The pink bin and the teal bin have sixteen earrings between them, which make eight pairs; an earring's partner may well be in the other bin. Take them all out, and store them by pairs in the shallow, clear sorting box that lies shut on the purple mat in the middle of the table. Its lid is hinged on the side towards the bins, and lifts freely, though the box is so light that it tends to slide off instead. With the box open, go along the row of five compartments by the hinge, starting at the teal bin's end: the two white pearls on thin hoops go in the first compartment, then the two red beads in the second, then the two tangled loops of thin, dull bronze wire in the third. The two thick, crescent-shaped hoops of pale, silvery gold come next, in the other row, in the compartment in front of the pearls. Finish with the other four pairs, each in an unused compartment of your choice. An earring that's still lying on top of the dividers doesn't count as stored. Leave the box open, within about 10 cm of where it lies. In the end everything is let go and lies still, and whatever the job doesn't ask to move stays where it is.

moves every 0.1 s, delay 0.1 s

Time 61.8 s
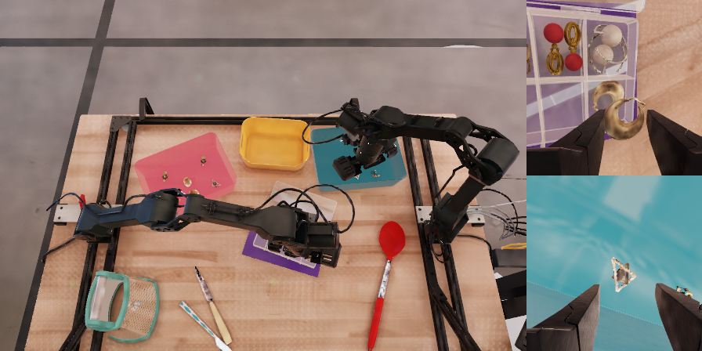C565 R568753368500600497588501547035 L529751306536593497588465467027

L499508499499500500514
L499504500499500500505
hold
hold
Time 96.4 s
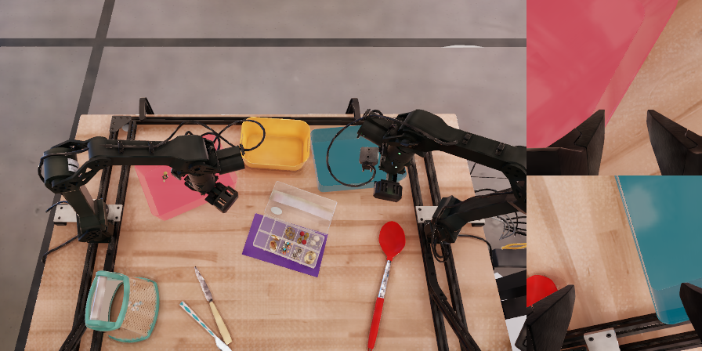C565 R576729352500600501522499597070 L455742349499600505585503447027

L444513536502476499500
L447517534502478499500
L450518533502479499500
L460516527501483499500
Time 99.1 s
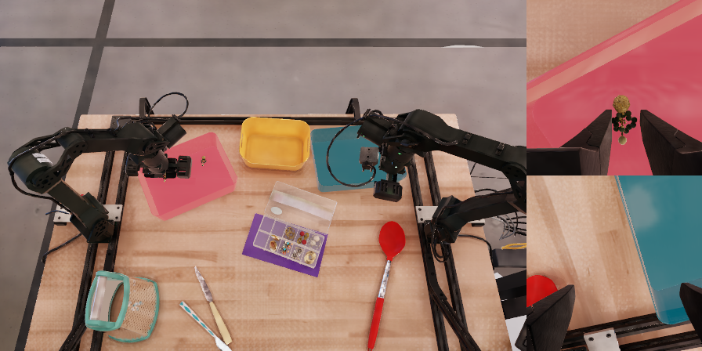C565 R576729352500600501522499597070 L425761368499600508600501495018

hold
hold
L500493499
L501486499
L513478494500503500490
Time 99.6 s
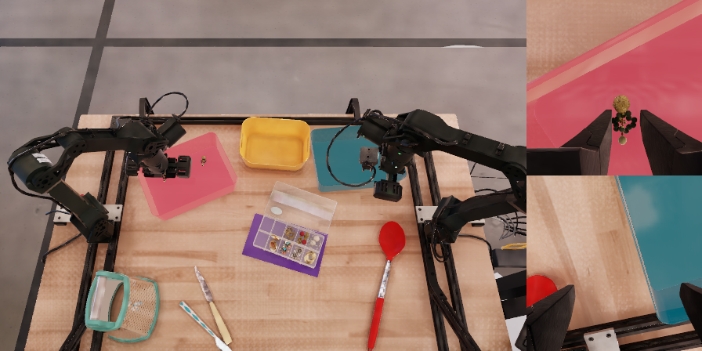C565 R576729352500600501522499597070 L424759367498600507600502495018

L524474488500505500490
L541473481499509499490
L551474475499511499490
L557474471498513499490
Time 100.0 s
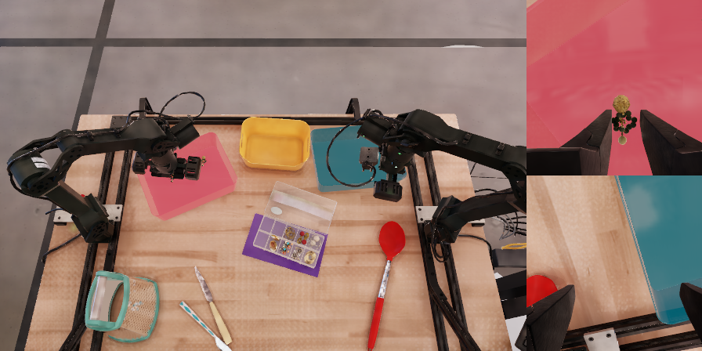C565 R576729352500600501522499597070 L442748359499600506598502481018

L558474471498512499490
L560480471499513499490
L561487470499514499490
L562495470498514499490
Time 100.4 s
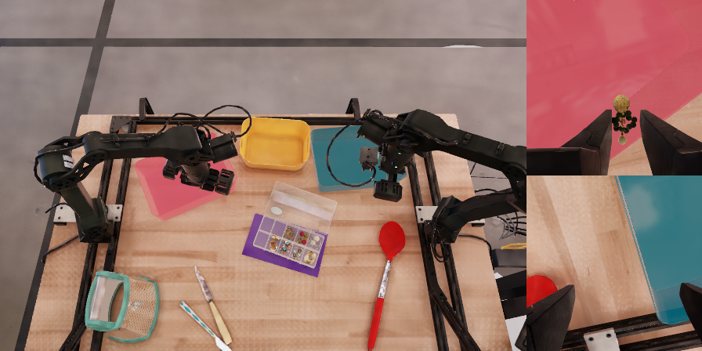C565 R576729352500600501522499597070 L463742349500600505594502465018

L562500470498514499490
L562505470499514498490
L562507470499513497490
L559508471499512497490
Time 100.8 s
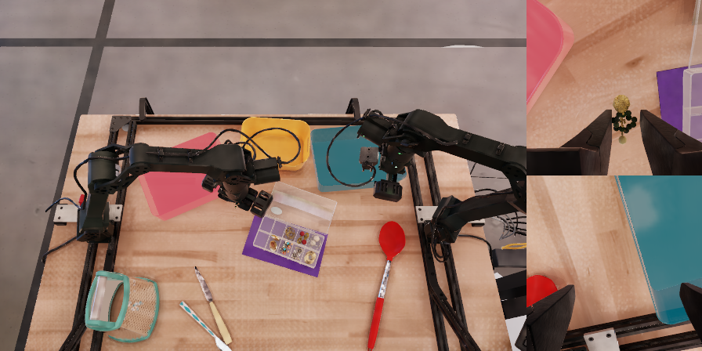C565 R576729352500600501522499597070 L488745337502600503586500448018

L556507473499511497490
L545507478499509498490
L536506482499507499490
L521507491499504501490
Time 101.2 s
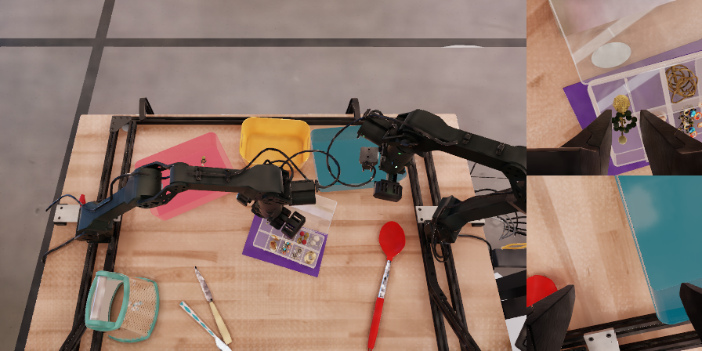C565 R576729352500600501522499597070 L506749328504600501578497438018

L509509496500502503490
L502505499
L502501499
L501499500
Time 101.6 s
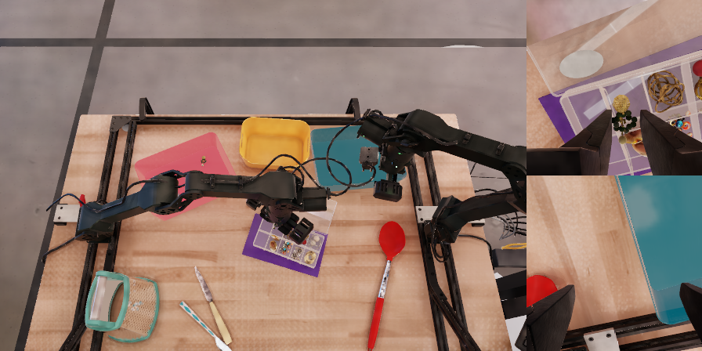C565 R576729352500600501522499597070 L508751327501600500577500437018

L501498500
hold
L502498500
hold
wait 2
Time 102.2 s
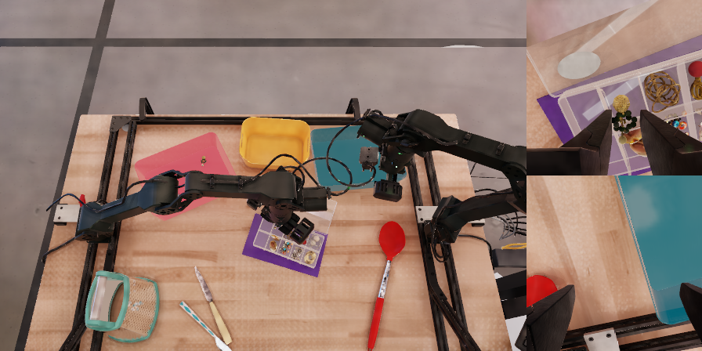C565 R576729352500600501522499597070 L508751327501600501577499437018

hold
L499504500
L498509499
L498511499500501500490
L500510499
L500505500500500500514
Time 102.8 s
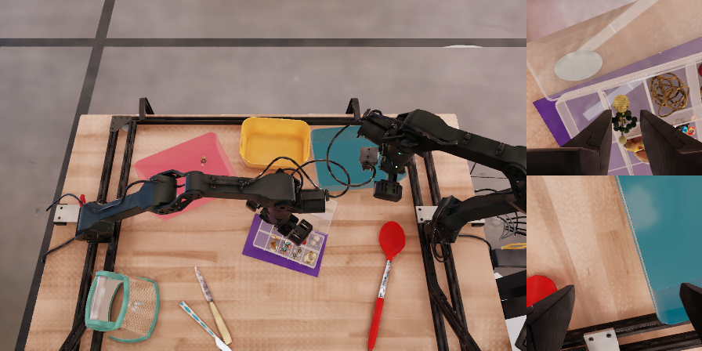C565 R576729352500600501522499597070 L508754327502600501577499436018

L500502500500500500506
hold
hold
hold
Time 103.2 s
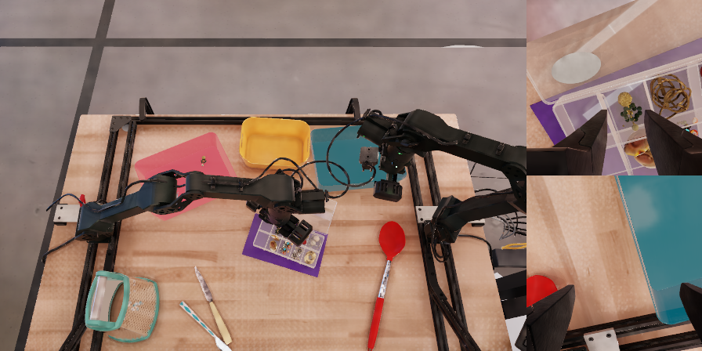C565 R576729352500600501522499597070 L508755327502600501577499436023

hold
hold
L497494501
L495488504500499500500
L482484516500494500506
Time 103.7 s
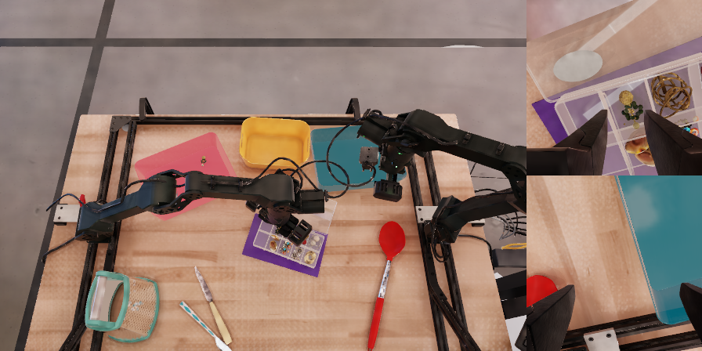C565 R576729352500600501522499597070 L506752328501600501578499437024

L471483529501490500506
L460482541502486499500
L454479546503484499500
L449483549503482499500
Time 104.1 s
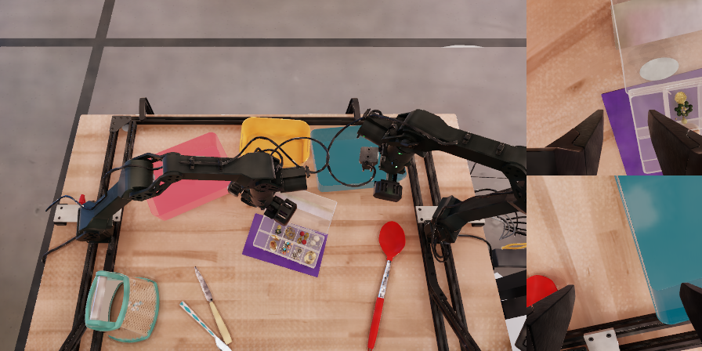C565 R576729352500600501522499597070 L492745342502600503587500451029

L449488550503482499500
L448498551503482499500
L449503551503483498500
L450514549502483498500
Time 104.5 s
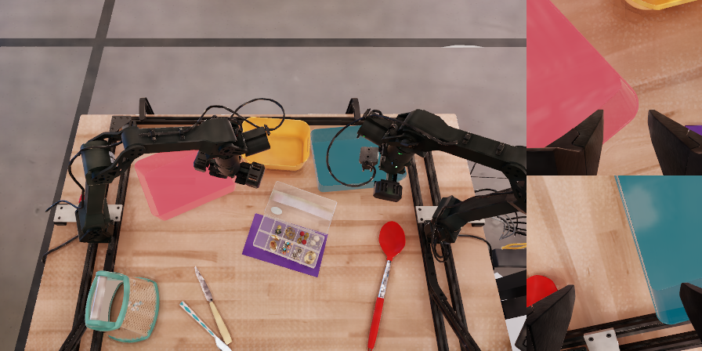C565 R576729352500600501522499597070 L471743362502600508597500475029

L453520547502484498500
L461522539502487499500
L469520531502490499500
L483517517501494499500
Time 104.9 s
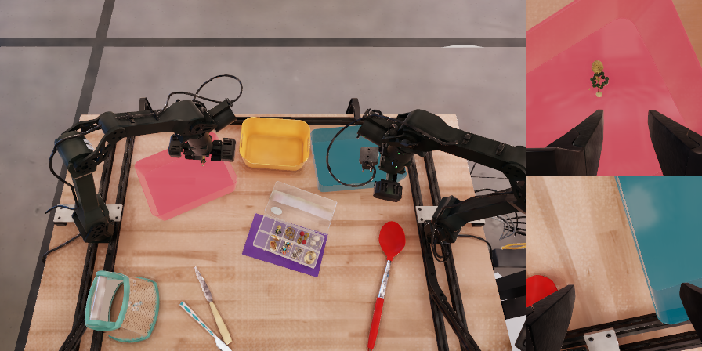C565 R576729352500600501522499597070 L455750378502599511600499493029

L493514508
L499508502
L499503500
hold
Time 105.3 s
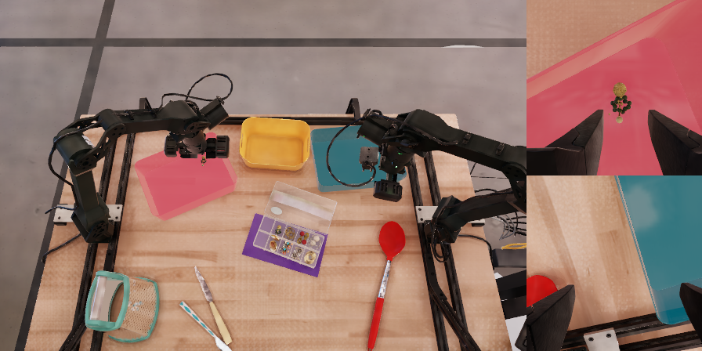C565 R576729352500600501522499597070 L452754380502599511600498496029

hold
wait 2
L500504500500502500500
L500509500500504501500
L500515499500505501500
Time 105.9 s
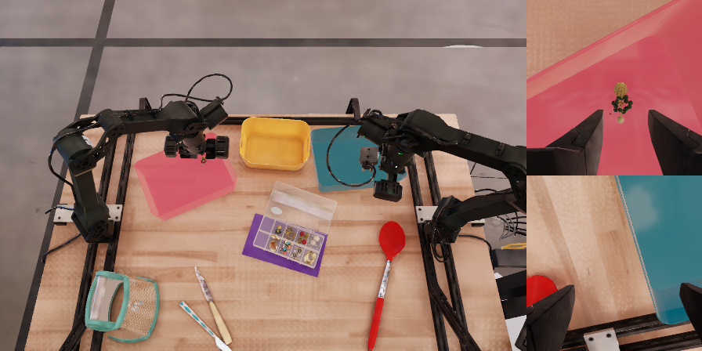C565 R576729352500600501522499597070 L452755380502599511600498493029

L500519499501505501500
L500516499501503501500
L499511500
L500505500500500500482
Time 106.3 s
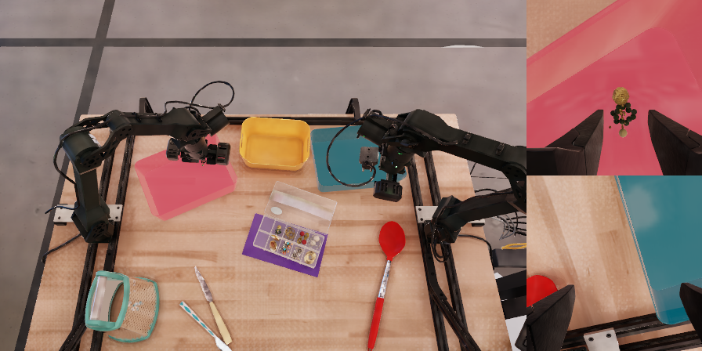C565 R576729352500600501522499597070 L453761380502599512599499488029

L499502500499500500482
L499501500500500500488
L499502499500500500493
L499502499500500501493
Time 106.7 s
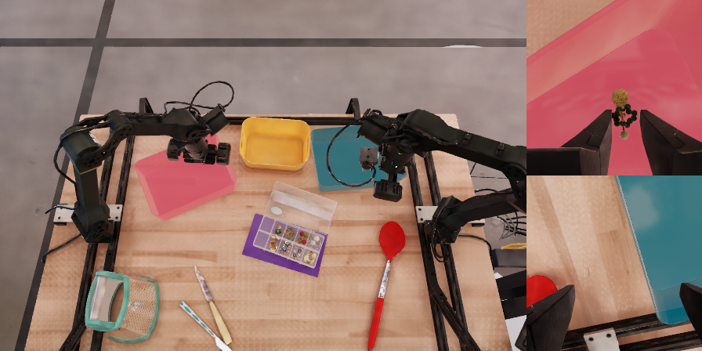C565 R576729352500600501522499597070 L453761380503599512599498489018

L498501500499500501493
hold
hold
hold
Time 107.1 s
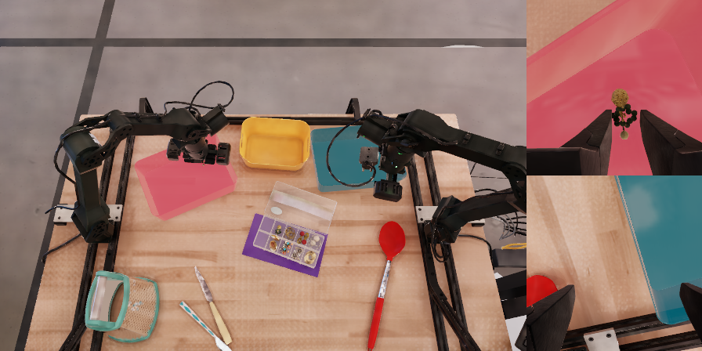C565 R576729352500600501522499597070 L453761380503599512599498489018

hold
L500494499
L500486499
L507473493500503500490
L514462488500505499490
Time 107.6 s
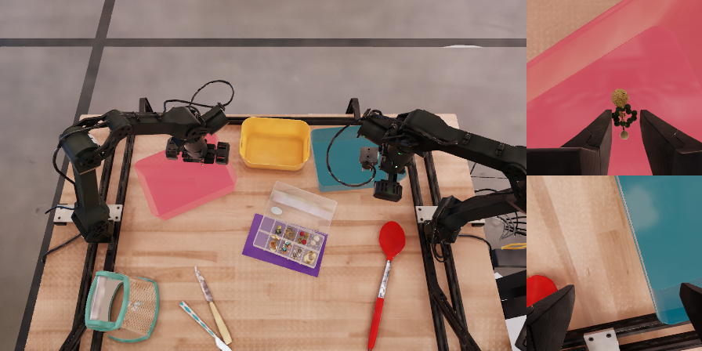C565 R576729352500600501522499597070 L453757379501599511599500487017

L528462474499511500504
L539467463498515500500
L546473455498518500490
L548478453498519500490
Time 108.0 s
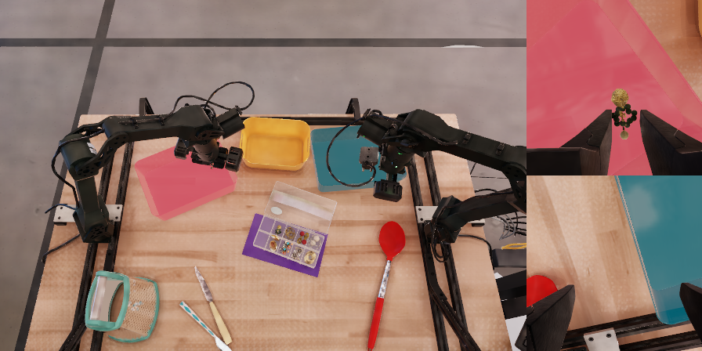C565 R576729352500600501522499597070 L467744366503600508595500469017

L550487452498519500504
L551495451498519499500
L551504451498518499490
L550507452498517499490
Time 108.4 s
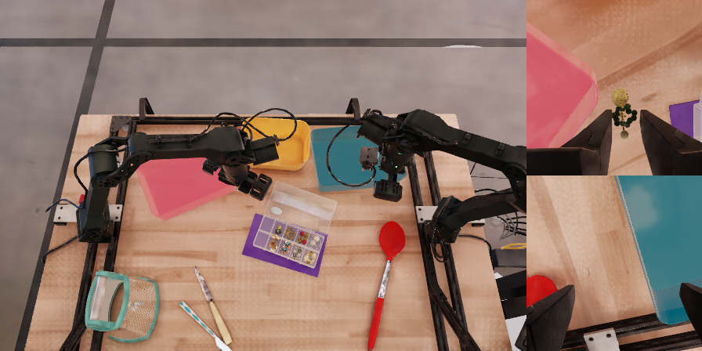C565 R576729352500600501522499597070 L487742347504600505584499446017

L548510453498516500504
L546509455498516499500
L537508463498513499490
L530507471499510499490
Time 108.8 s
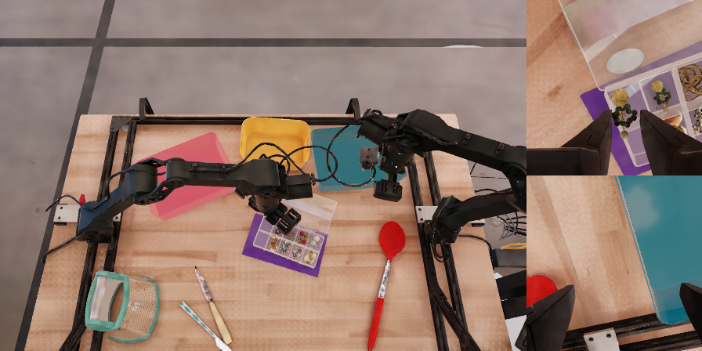C565 R576729352500600501522499597070 L504748329505600501570497429017

L518508484500505499504
L509509493
L503505498500501500490
hold
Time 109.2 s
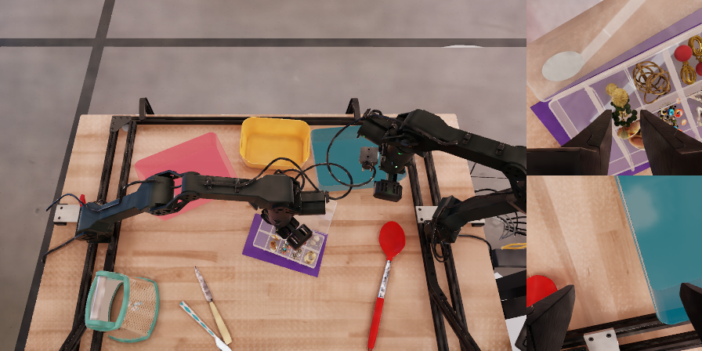C565 R576729352500600501522499597070 L509752325505600500567497426017

L501497500500500499504
L501498500
L501498500
L501498500500500499490
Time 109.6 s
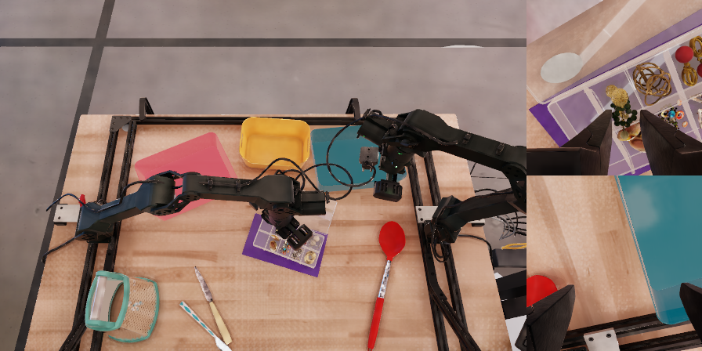C565 R576729352500600501522499597070 L509751325505600500567497426017

hold
L500500500500500500504
hold
hold
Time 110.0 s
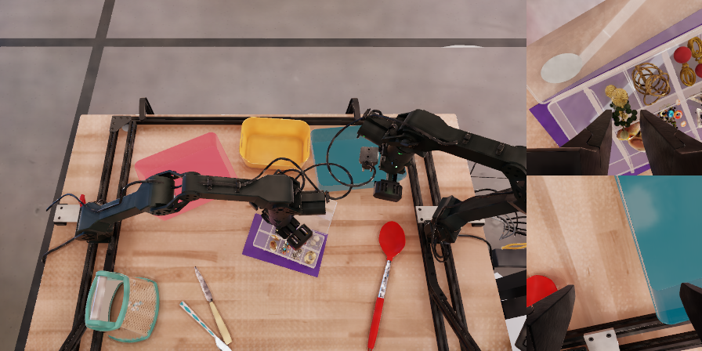C565 R576729352500600501522499597070 L509751325505600500567497426017

L501504500500500500490
L501508499
L500511499500500500504
L500510500
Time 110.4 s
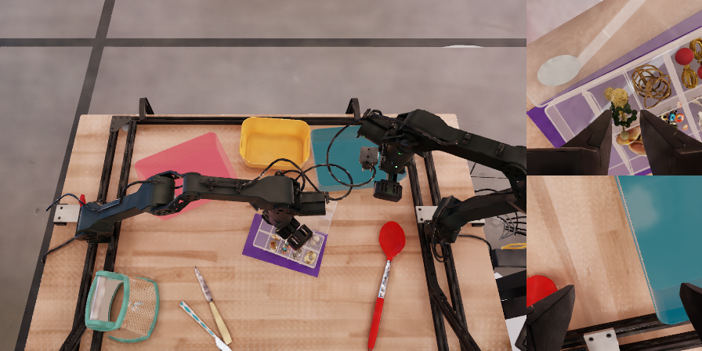C565 R576729352500600501522499597070 L509754325505600500567497426017

L500506500500500500514
L500502500500500500506
hold
hold
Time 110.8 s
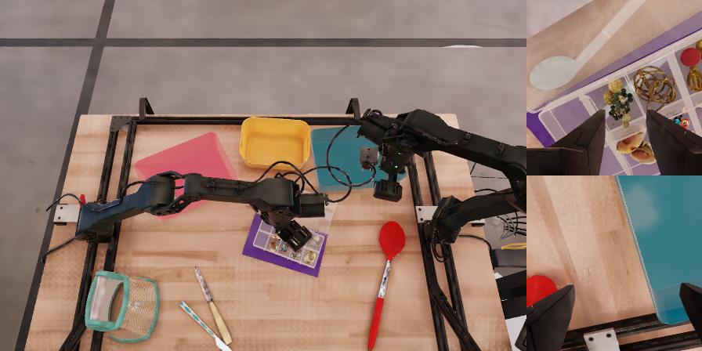C565 R576729352500600501522499597070 L509755325505600500567497426024

hold
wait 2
L500494500
L500487500
L497472498499496498500
